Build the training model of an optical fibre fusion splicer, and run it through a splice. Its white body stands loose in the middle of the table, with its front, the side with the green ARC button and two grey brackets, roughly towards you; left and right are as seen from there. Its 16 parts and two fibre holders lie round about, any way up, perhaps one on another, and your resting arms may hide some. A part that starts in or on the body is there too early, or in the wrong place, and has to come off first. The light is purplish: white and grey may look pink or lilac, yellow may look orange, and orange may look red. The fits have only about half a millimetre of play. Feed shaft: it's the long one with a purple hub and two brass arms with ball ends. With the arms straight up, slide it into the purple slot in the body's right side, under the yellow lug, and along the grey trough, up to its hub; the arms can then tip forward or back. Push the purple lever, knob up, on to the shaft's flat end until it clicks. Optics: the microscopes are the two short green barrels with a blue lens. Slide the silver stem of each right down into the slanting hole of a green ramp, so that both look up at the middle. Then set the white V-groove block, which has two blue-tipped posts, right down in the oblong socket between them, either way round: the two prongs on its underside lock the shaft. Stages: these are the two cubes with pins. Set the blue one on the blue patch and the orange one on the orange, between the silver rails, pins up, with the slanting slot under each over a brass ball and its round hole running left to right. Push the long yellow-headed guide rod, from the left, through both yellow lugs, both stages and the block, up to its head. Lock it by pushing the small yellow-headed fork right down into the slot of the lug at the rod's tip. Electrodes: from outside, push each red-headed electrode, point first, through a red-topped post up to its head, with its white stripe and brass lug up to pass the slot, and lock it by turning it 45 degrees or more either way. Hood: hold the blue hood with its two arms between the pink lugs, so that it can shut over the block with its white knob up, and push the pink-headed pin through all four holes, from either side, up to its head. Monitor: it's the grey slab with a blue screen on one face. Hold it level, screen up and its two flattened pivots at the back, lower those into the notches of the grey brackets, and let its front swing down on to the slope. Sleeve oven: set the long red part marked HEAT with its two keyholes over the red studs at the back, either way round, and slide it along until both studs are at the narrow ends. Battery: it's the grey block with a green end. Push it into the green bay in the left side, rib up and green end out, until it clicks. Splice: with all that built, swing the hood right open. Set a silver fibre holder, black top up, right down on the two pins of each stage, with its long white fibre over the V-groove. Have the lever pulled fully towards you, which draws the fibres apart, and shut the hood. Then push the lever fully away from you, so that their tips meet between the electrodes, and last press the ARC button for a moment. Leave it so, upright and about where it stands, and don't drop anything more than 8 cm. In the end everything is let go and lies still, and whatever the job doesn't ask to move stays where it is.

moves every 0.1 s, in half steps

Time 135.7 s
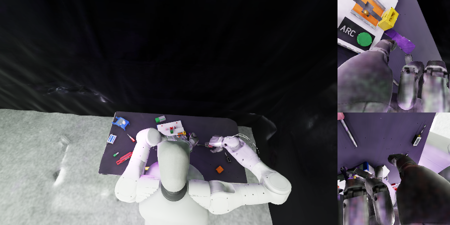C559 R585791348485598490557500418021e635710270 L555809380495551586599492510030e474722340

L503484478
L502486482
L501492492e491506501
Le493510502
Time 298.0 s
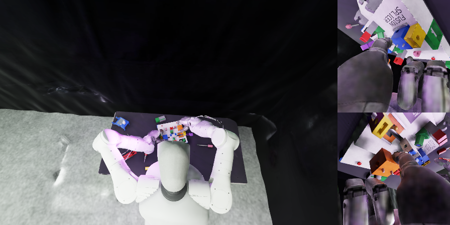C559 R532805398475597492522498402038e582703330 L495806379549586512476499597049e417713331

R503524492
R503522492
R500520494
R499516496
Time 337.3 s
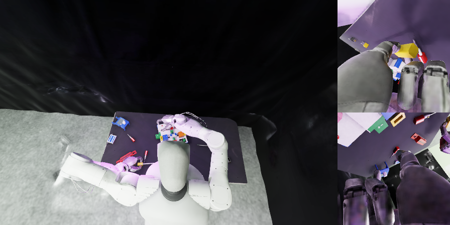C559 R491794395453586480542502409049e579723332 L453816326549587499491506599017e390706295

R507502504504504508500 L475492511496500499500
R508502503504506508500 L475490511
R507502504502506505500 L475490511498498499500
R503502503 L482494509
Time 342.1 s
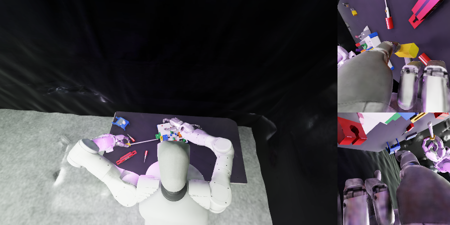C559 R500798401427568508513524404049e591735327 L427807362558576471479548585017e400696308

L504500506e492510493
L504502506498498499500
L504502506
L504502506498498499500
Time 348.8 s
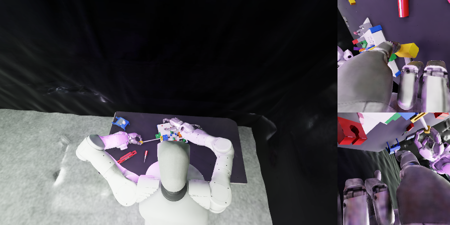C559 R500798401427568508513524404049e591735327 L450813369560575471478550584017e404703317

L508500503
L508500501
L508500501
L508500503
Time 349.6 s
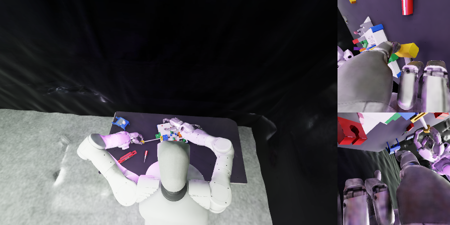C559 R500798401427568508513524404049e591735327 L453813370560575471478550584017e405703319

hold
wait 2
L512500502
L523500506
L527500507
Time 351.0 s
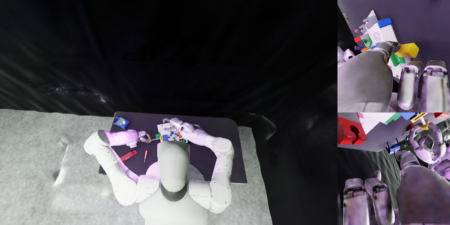C559 R500798401427568508513524404049e591735327 L468813373560575471478550584017e412704325

L525500506
L525500506
L527500507
L528500505
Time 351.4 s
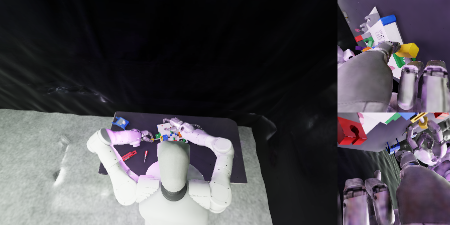C559 R500798401427568508513524404049e591735327 L474813375560575471478550584017e414704328

L516500503
L514500503
L520500505
L520500505
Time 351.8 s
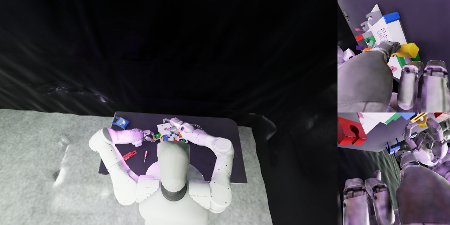C559 R500798401427568508513524404049e591735327 L477813376560575471478550584017e416705329

L518500504
L509500503
L510500501
L512500502
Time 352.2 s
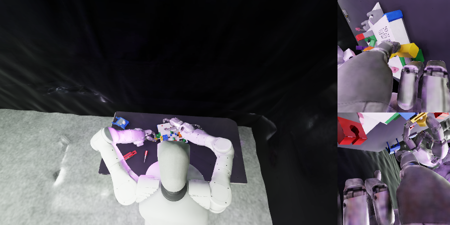C559 R500798401427568508513524404049e591735327 L480813376560575471478550584017e418705330

L514500503
L512500502
L509500503
L509500503
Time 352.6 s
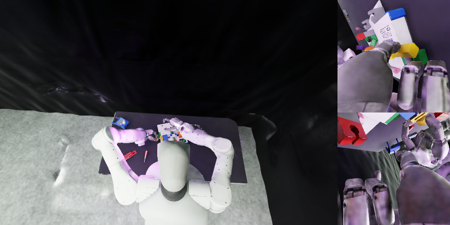C559 R500798401427568508513524404049e591735327 L482813377560575471478550584017e419705331

L510500501
L506500502
L504500501
L506500500
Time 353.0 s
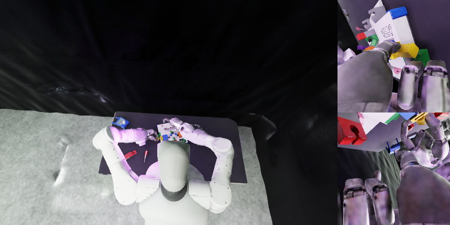C559 R500798401427568508513524404049e591735327 L484813377560575471478550584017e420706332

L508500503
L508500503
L508500501
L508500501
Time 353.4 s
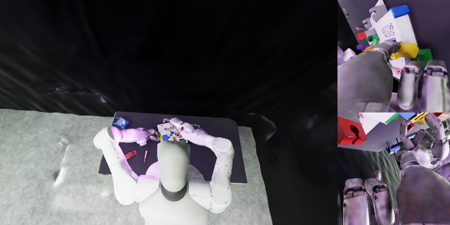C559 R500798401427568508513524404049e591735327 L486813378560575471478550584017e421706332

L506500502
L506500502
L508500503
L508500503
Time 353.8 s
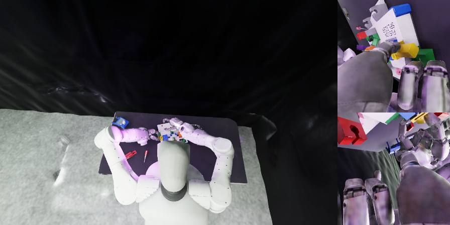C559 R500798401427568508513524404049e591735327 L487813378560575471478550584017e422706333

L504498501
hold
hold
hold
L503500499500500500517
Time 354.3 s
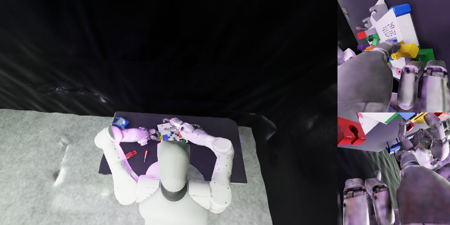C559 R500798401427568508513524404049e591735327 L487813378559575471477550584019e422706333

L503500499500500500517
L502500501500500500508
hold
hold
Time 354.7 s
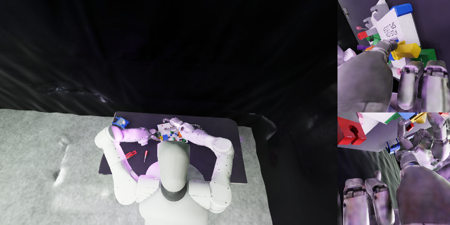C559 R500798401427568508513524404049e591735327 L488813378560575471478550584028e422706333

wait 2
L490492503
L483482507
L490486505
L490488505
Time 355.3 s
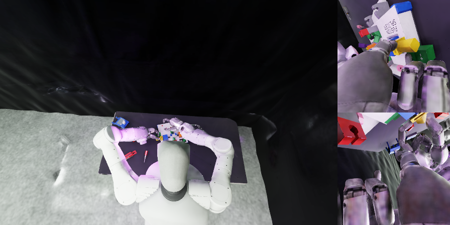C559 R500798401427568508513524404049e591735327 L486811379560575471477550584028e421704332

L485482506
L483480507
L485482507
L492490504
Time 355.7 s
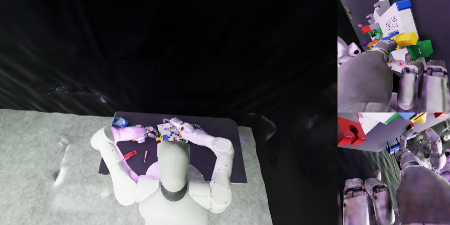C559 R500798401427568508513524404049e591735327 L483807380559575471477550584028e419702330

L497496501
hold
hold
hold
R500490494490504509480
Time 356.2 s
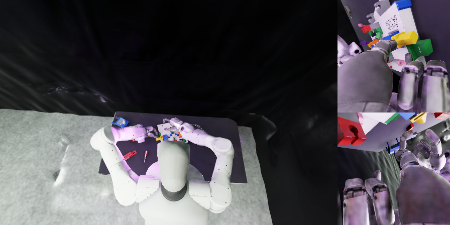C559 R500797400426567507512523403044e591735326 L482807381559575471477550584028e419702330

R498478489483510519480
R499484491487508514494
R501486492486508516500
R499480489480510521500
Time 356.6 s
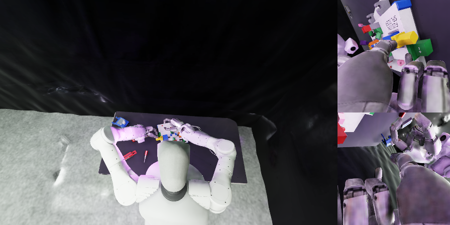C559 R499793398418557505502512401030e595737325 L482807381559575471477550584028e419702330

R499486491487508514500
R499484491487508514500
R498478489480510521500
R501486492487508514500
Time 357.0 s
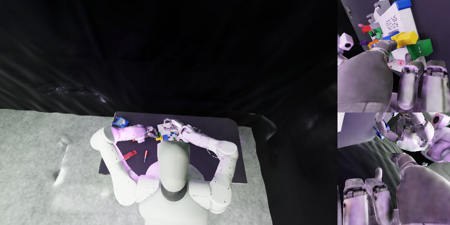C559 R499789396412547504496501400030e598738323 L482807381559575471477550584028e419702330

R501488492487508514500
R498478489480512521500
R499486491486508516500
R501486492486508516500
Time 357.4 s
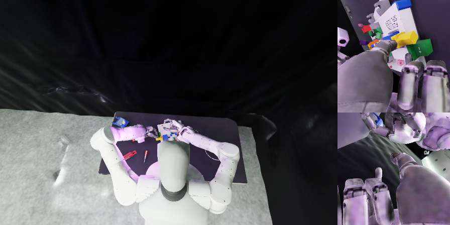C559 R498785394406535506489488401030e600740320 L482807381559575471477550584028e419702330

R499478489480512523500
R502488494487508514500
R503490492487508514500
R501482490480512523500
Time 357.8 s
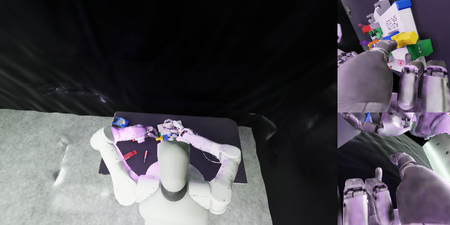C559 R498781392403522509485474405030e603743318 L482807381559575471477550584028e419702330

R506482489477514524500
R508484488477514524500
R510486491477516524500
R510488491475516523500
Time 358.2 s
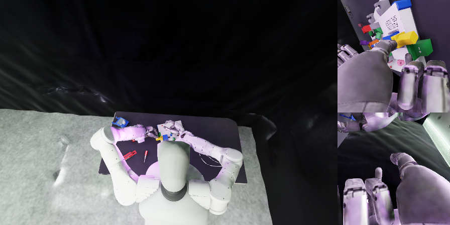C559 R500777390402506518481454413030e606747313 L482807381559575471477550584028e419702330

R512490489475514523500
R514492490477514524500
R515496493477516524500
R517496493477516524500
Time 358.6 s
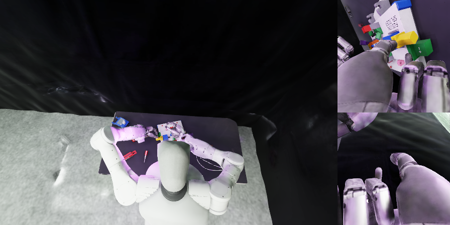C559 R502775388404494528482438424030e608751309 L482807381559575471477550584028e419702330

R519498494475516523500
R522500493475516523500
R523502493478516522500
R523504493476516521500
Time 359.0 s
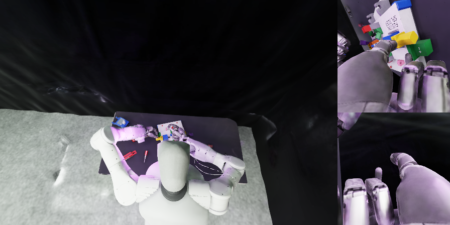C559 R508775387412482543487420441030e610756303 L482807381559575471477550584028e419702330

R524504491475516523500
R524506491476516521500
R523510489476516521500
R523508489478516522500
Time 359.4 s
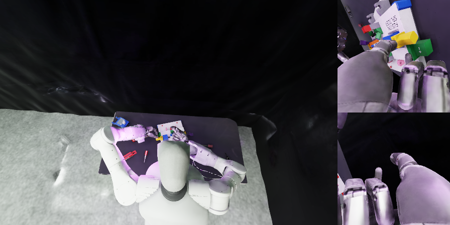C559 R513776385421477558495409458030e611760297 L482807381559575471477550584028e419702330

R515506493485510512500
R515508493486508510500e506502489
R520510490482512517500e506506483
R515508493487510513500
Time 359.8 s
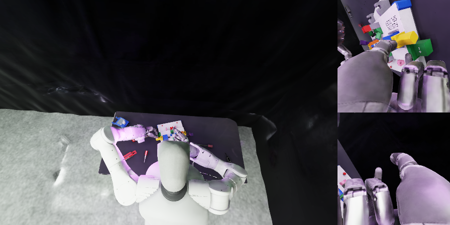C559 R517778383429477566502405469030e612762293 L482807381559575471477550584028e419702330

R516510491485510512500
R521512488482512515500
R517512489485510514500
R517512489485510512500
